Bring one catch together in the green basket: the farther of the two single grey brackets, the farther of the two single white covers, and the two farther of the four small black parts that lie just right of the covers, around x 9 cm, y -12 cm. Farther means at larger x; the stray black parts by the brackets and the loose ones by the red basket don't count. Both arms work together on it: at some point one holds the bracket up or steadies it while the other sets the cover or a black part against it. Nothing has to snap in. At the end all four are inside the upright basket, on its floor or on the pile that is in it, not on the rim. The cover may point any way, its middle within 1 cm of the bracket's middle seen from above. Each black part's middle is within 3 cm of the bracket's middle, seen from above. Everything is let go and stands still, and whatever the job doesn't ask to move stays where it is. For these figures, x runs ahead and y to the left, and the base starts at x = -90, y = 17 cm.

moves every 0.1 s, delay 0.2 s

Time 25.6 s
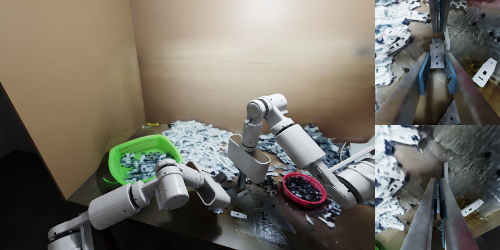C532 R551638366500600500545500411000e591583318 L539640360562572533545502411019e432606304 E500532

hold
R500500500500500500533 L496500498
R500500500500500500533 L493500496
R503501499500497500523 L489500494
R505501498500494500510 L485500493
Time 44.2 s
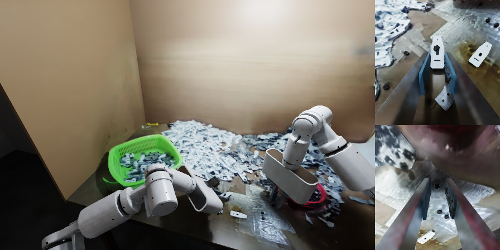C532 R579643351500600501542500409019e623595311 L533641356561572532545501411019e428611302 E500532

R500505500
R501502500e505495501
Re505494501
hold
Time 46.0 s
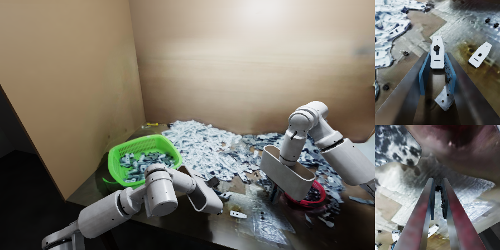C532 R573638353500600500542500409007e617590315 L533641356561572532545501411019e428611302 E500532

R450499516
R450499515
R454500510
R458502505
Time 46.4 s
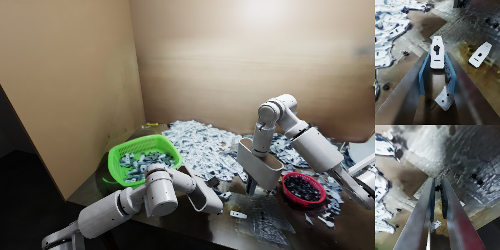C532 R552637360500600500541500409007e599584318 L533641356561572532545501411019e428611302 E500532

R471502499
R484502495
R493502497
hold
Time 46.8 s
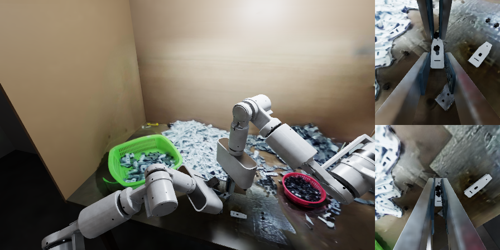C532 R539638360500600500542500409007e587580318 L532641356561572532545501411019e428611302 E500532

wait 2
R500502500
R500504500
R500504500
R500504500
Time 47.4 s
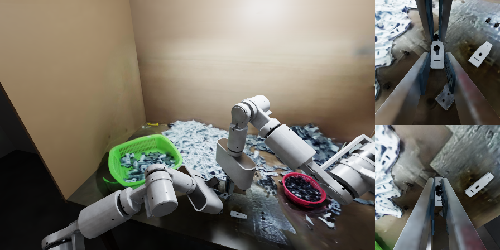C532 R539639360500600500542500409007e587580318 L533641356561572532545501411019e428611302 E500532

R500503500
R500502500
hold
hold
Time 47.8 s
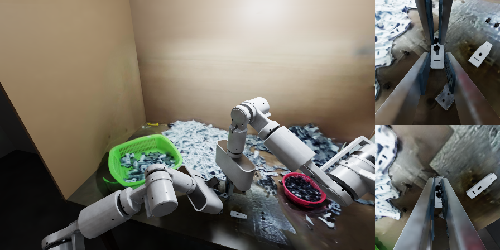C532 R539640360500600500542500409007e587581317 L533641356561572532545501411019e428611302 E500532

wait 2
R500500500500500500513
R500500500500500500513
R500500500500500500506
hold
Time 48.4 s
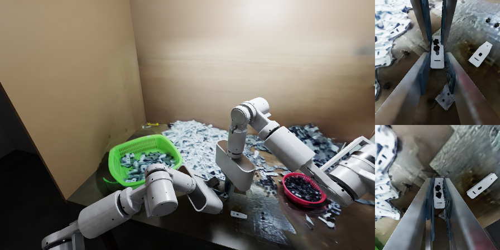C532 R539640360500600500542500409020e587581317 L533641356561572532545501411019e428611302 E500532

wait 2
R500496500
R500493500
R503489501
R505485502
R512488500 L499498500
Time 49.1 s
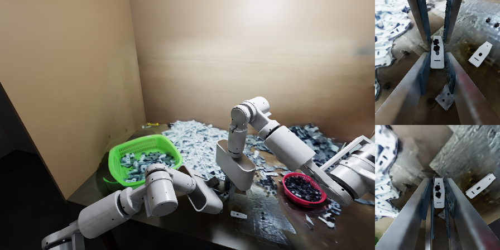C532 R540638360501600500542500409019e588580318 L533641356561572532545501411019e428611302 E500532

R520492498 L498496501
R532491498 L496492502
R540490497 L495487503
R537491497 L493483504500496500500
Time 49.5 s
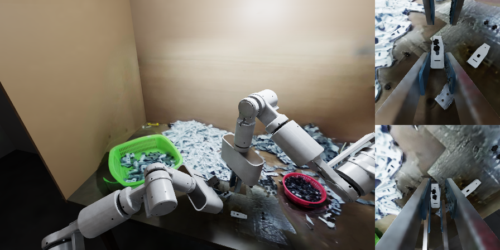C532 R548633360500600501542501409019e594579319 L533638356562572532545501411019e428610302 E500532

R532492498 L491479505500492500500
R521494498 L486476508500488500500
R513497499 L482474511501485500500
R506499500 L477477513501483500500
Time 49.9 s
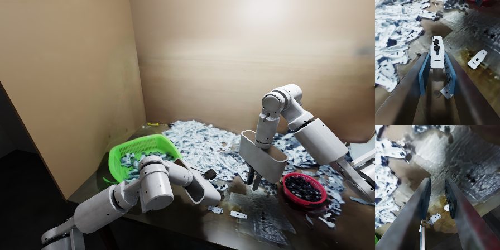C532 R562629359501600501541500409019e604581319 L528630359558572539556500417019e429608304 E500532

L474480515500482500500
L471486516500483500500
L469490517501483500500
Re504494501 L468495518501482501500
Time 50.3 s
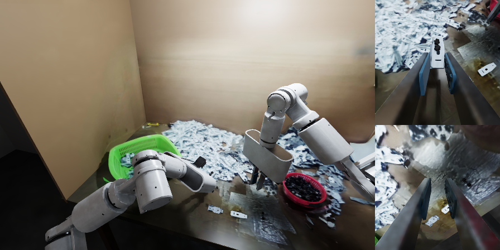C532 R562629359500600501542500409019e606580319 L517621365546571553576501434019e431607304 E500532

Re504493501 L468498518500482501500e496497504
L468499517500483500500e494497504
L468499517501483500500
L467500517500482500500
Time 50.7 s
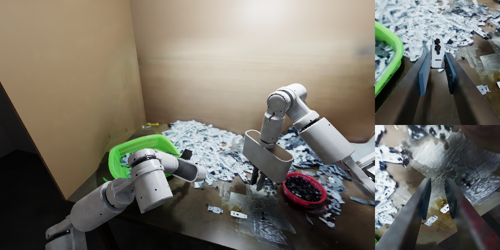C532 R562629359500600500542500409019e607580319 L503619372530571564590501457019e431606305 E500532

L468500517500483500500
L468500518500483500500
L468500517500482500500
L468500517500482500500
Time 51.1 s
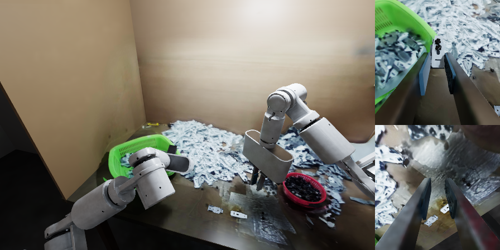C532 R562629359500600500542500409019e607579319 L488620380511571569599501483019e430605305 E500532

Re504493501 L468501517500483500500e497491507
Re504493501 L468505516501483500500e496491507
L468507517501482501500
L472511515500489501500
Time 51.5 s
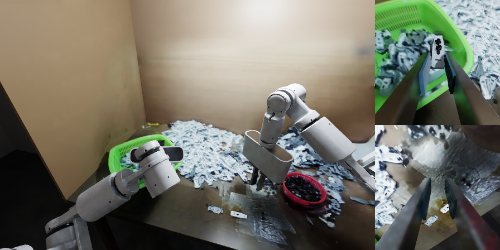C532 R562629359500600500542500409019e608579320 L474620388493570571599500511019e430603307 E500532

L474515513500496500500
L481516510
L485516508
L489513506e487504501
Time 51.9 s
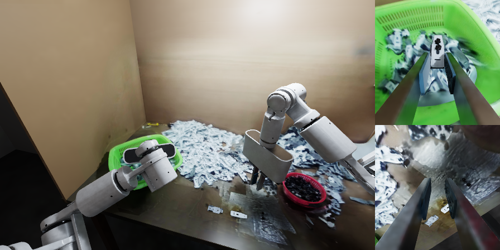C532 R562629359500600500542500409019e608578320 L463625393484570570598501522019e426603308 E500532

L491510504e489502501
L495507502
L497504501
Re502495501 L499502501
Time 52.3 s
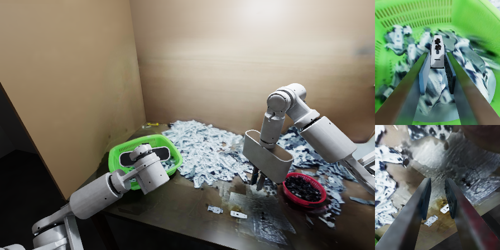C532 R562629359500600500542500409019e609578320 L459630395484570569598501522019e422605308 E500532

Re502495501
hold
hold
hold
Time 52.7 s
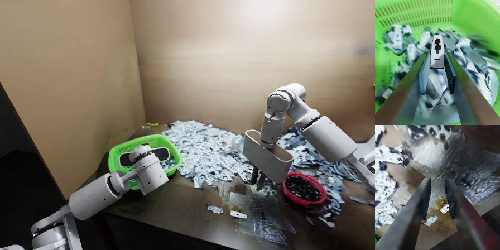C532 R562629359500600500542500409019e609577320 L459630395484570569598500522019e421605307 E500532

hold
L500501500
L500502500
L500502500
L500502500
L500503500
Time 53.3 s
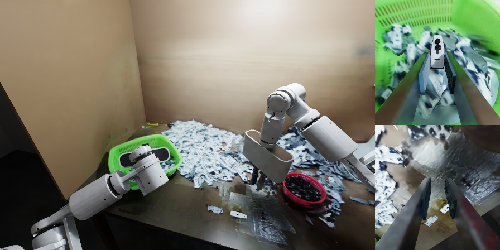C532 R562629359500600500542500409019e609577320 L459630395484570569598500522019e421606307 E500532

L500503500
L499502500
L500502500
L500503500
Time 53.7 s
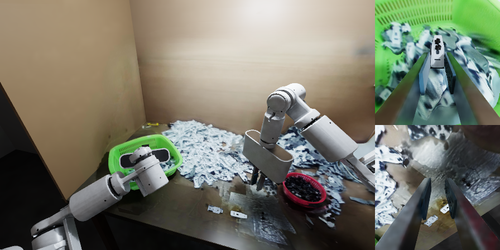C532 R562629359500600500542500409019e609577320 L459632395484570569598500522019e421606307 E500532

L500502500
L500502500
L500503500
L500502500
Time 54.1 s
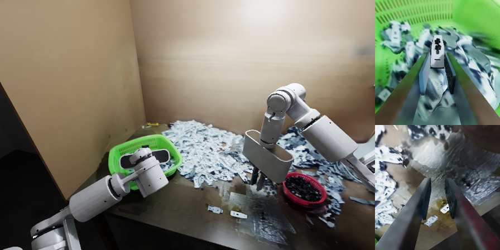C532 R562629359500600500542500409019e609577320 L459632395484570569598500522019e421606307 E500532

L500502500
L500502500
L500502500
L500502500
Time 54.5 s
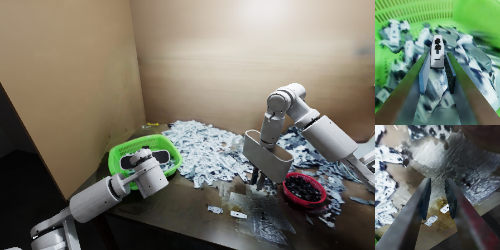C532 R562629359500600500542500409019e609577320 L459633395484570570598500522019e421607307 E500532

L500503500
L500500500
L500500500
hold
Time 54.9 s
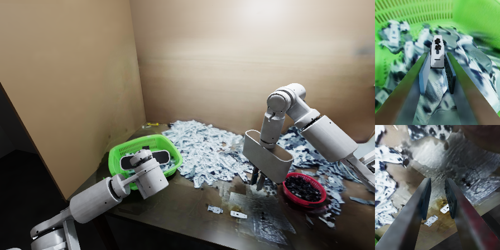C532 R562629359500600500542500409019e609577320 L459633396484570570598500522019e421607306 E500532

hold
L500500500498500500500
L500500500495500500500
L500499500493500499500
L500499500492500499500
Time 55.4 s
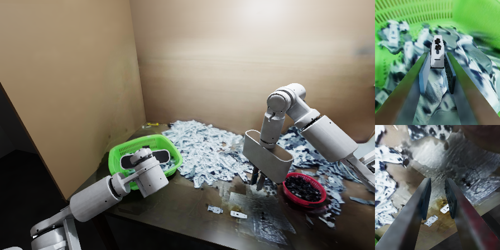C532 R562629359500600500542500409019e609577320 L459633396484572568598501522019e421605308 E500532

L500500501492500499500
L501500501493500499500
L501500500495500500500
L500500500496500500500e495484509
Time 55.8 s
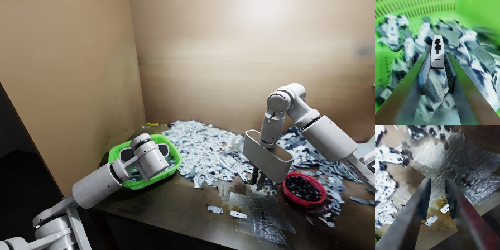C532 R562629359500600500542500409019e609577320 L458634396485580559598502522019e423599311 E500532

L500500500497500500500e493486509
hold
hold
hold
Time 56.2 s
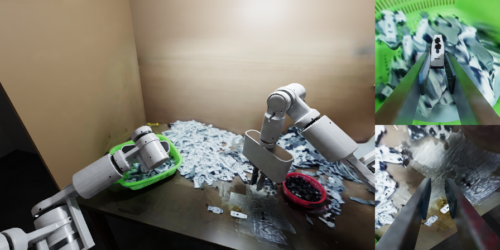C532 R562629359500600500542500409019e609577320 L459634396486582555598503521019e423595313 E500532

hold
hold
L500500500499500500514
L500500501499500500511
hold
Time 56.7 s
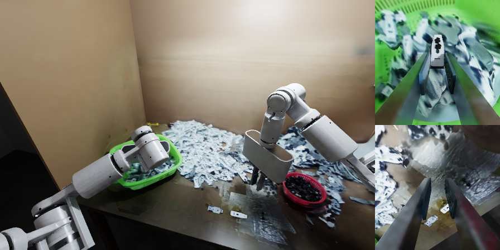C532 R562629359500600500542500409019e609577320 L459634396485583555598503522025e423595313 E500532

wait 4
L501498499
L501496498
L501491496
L501487495
